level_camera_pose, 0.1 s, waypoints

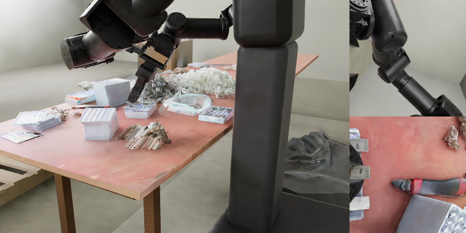R -160 337 1239, -48 88 8, 19 2 98, 17. L -73 88 1129, 82 -15 56, 51 -27 -82, 34. Camera 391, 0 31 95, 100 0 0
R460584560452588508519502598017 L482522532582485556551473418034

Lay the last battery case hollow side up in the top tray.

R460585561452587507519502598013 L482522532582485556551472418034
